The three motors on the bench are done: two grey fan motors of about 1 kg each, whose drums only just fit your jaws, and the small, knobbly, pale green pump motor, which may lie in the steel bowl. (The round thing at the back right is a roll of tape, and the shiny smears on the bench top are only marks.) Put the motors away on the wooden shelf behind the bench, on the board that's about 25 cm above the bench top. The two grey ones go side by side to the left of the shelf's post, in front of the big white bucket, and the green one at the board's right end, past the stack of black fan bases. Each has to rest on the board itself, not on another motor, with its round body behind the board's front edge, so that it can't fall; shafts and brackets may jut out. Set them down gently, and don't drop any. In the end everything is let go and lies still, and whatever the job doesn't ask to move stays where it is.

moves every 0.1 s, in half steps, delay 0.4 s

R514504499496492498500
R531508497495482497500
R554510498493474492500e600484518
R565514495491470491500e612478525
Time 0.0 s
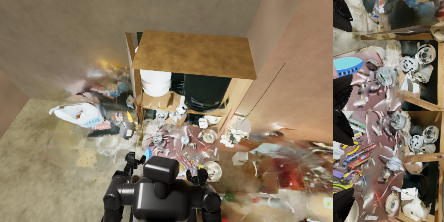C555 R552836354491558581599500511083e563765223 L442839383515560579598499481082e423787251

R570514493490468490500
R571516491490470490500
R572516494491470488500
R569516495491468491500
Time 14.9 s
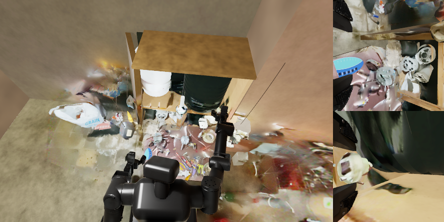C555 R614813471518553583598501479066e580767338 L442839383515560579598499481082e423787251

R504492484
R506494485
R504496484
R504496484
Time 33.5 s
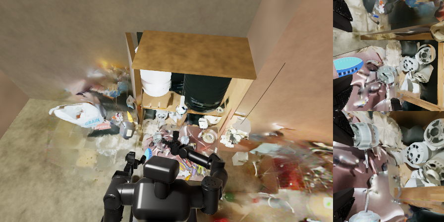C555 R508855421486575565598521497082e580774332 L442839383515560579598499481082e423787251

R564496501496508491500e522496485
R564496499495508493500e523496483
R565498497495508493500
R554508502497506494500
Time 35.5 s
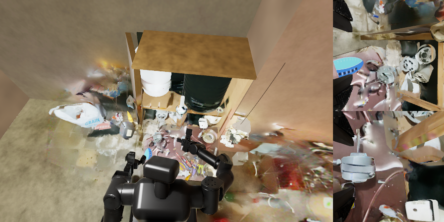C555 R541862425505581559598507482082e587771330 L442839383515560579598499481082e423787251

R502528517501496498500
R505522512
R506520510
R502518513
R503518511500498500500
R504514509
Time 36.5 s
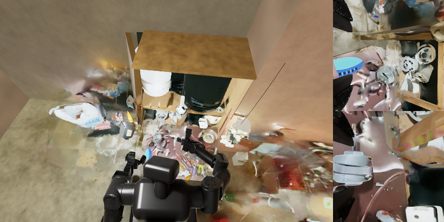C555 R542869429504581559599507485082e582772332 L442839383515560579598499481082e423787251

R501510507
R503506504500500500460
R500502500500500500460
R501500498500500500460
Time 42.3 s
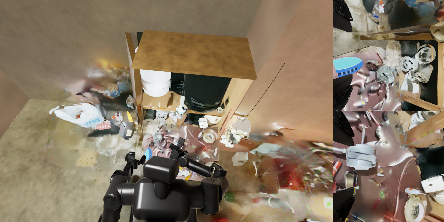C555 R531855401525579556588506453082e584782318 L442839383515559579598499482082e418787253

R548474458506492497500 L561494527499508502500
R546476459504492497500 L563490530500508500500e490520556
R543480455504492497500 L563490530500510500500e489518558
R545476456506492497500e549466452 L564494529499512502500
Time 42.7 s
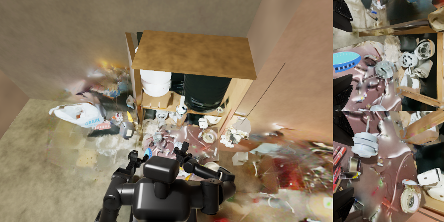C555 R539850392524576560591504458082e594778310 L450839386518560578597499477082e415789258

R544480453505492496500 L562494528500510500500
R543478455504492497500 L563498526500508500500
R547474455504492497500 L566502525499508502500
R546478457505494496500 L564502524499508502500e508512559
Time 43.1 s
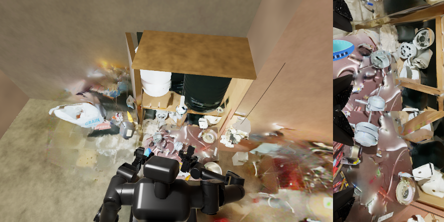C555 R549846384522573565593503464082e605771303 L463837391524561576595500470082e416793268

R542480457505494496500 L561504522498508504500e506510560
R544480453504492497500 L566512518496508503500
R545480456502492496500 L564512517496508503500
R535484465502494496500 L563516514496506503500
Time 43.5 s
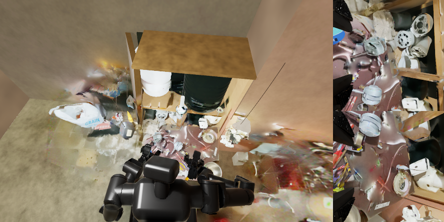C555 R558841376521570568595502469082e614762295 L476838396528561574594500465082e420796278

R524486472 L562520516498506504500
R522490476501498498500 L560522511496506503500e509500553
R512492486 L558524511495506504500e509498555
R505498496 L559528512497506505500
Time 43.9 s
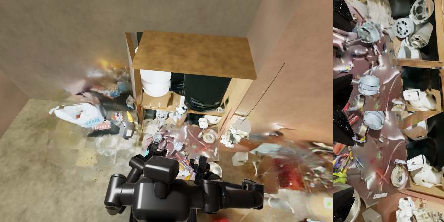C555 R567837368519568571597500474082e620752290 L489840400531564571592500460082e425798288

L559528510497506505500
L558528507495504504500
L556528510495504504500e519492552
L555526508496504503500e511490554
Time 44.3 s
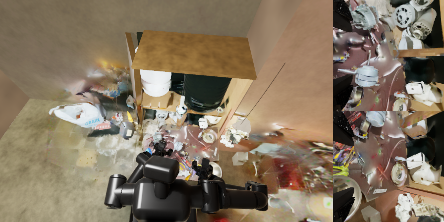C555 R569836365519567572597499475082e622747288 L503845402533566567589501455082e430798297

L541532516498504504500
L534536517
L526532514498502504500
L518526512e500488541
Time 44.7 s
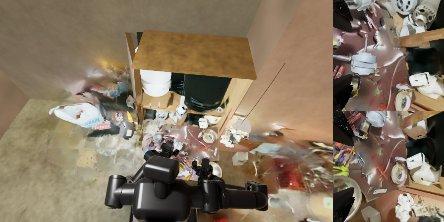C555 R569836365519567572597500475082e622747288 L516851403534569564588501452082e437797304

L508518514e491488541
L498518512
L494520511
L494520511
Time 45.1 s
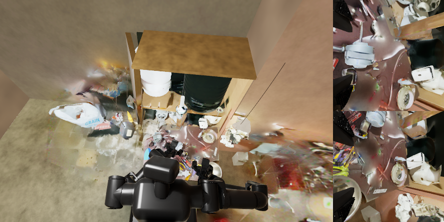C555 R569836365519567572597499475082e622747288 L524856405536570562586501450082e441796311

L494516511e488488530
L492514510e483488534
L489516512
L490516510
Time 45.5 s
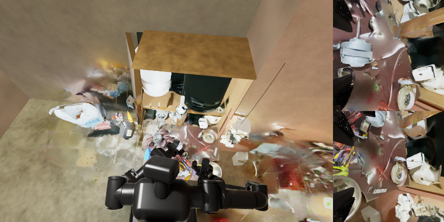C555 R569836365519567572597499475082e622747288 L526859407535570562586502449082e441794316

L488512505
L489506503e491496511
L486504504e491496511
L483506506
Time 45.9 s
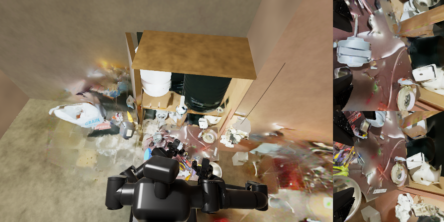C555 R569836365519567572597499475082e622747288 L527861408535570562586502449082e440792319

L482506504
L482506504
L489504503
L495502502
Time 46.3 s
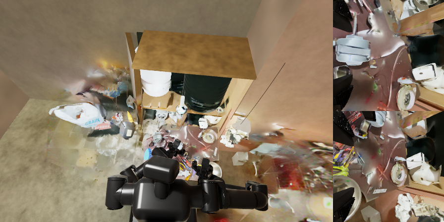C555 R569836365519567572597499475082e622747288 L527861408536570562586502449082e440792320

hold
hold
hold
hold
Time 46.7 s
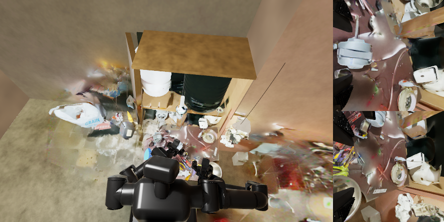C555 R569836365519567572597499475082e622747288 L526862409534570563587502450082e440792321

hold
L503514504495504497500
L506526510492506493500
L501518510496502495500
L506512510
L513514509499502497500e504488523
L510516510e501486528
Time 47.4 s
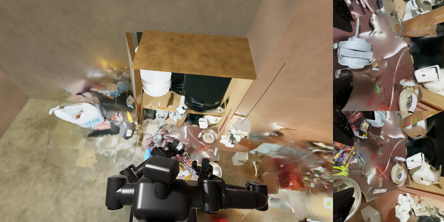C555 R569836365519567572597499475082e622747288 L526865410537571560585499448082e440791322

L503510511500502500500
L502510508
L508510507
L510508508
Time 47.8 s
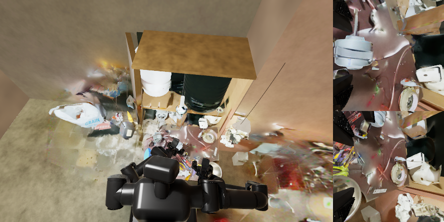C555 R569836365519567572597499475082e622747288 L527868411539571559585497448082e441790325

L509508509
L506506506e504488518
L505502503500500500460e498490515
L501500503502502501460
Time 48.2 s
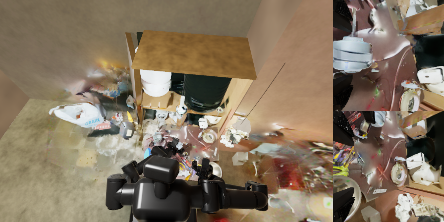C555 R569836365519567572597499475082e622747288 L528870413539571558585496448082e442788327

L499500502500500500460
L499504497500500500460
L499504497500500500460
L499502497500500500460
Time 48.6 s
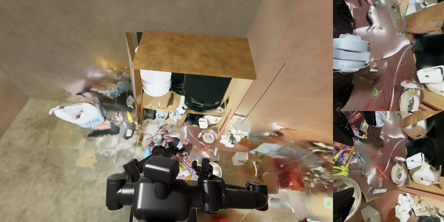C555 R569836365519567572597499475082e622747288 L529870414539571559585496447071e443787329

L499502497
L499504497
L499502497
hold
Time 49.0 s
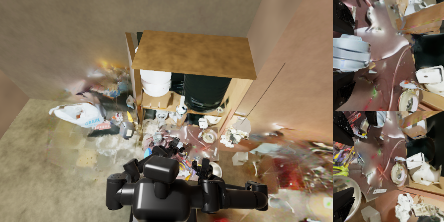C555 R569836365519567572597499475082e622747288 L529870414540570559585496447071e443787329

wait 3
L499476497
L499452497
L505412507
L514374519503500495490
L512350532508498490490
L499350538510494490490
L475366546512490491490
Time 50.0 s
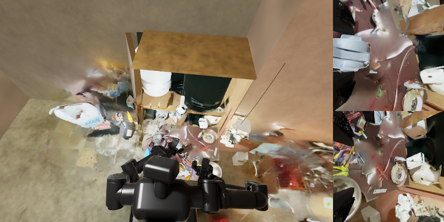C555 R569836365519567572597499475082e622747288 L525867410536574556585498448071e439787329

L463376546512488491490e454482518
L449390552515486490490e449484513
L441400557516484488490
L433406559516480488490
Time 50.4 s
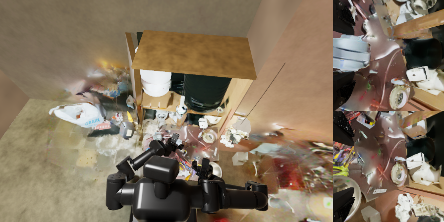C555 R569836365519567572597499475082e622747288 L523845413537572559586497450071e431786331

L432412556516480488490
L431414555516482488490
L429412554516482488490
L428412556516480488490
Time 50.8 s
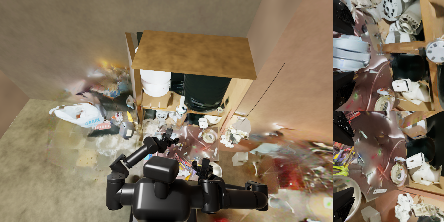C555 R569836365519567572597499475082e622747288 L510830421532567567591497459071e422784331

L430410557516480488490
L433412564516482488490
L436412570516482488490
L456418576515486490490e505488519
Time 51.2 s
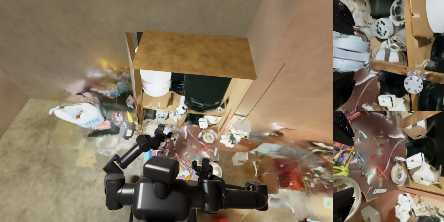C555 R569836365519567572597499475082e622747288 L494819429526561575595495471071e414783329

L472424580513490493490e519486531
L484432575510492494490
L494436577508494493490
L502438583509498496490
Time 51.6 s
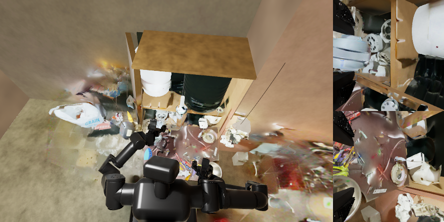C555 R569836365519567572597499475082e622747288 L481810439520555581598492481071e411781330

L507438582509498496490
L507442582509498496490
L513446585507500495490
L509446583507498495490
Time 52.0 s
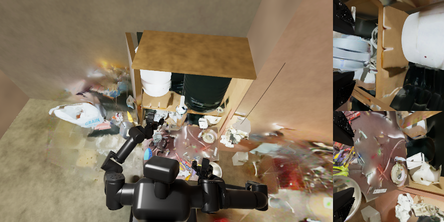C555 R569836365519567572597499475082e622747288 L479805452519554582598491483071e415778336

L507444586509498496490
L508448589509500496490
L507452582508498498490
L505452583508498498490
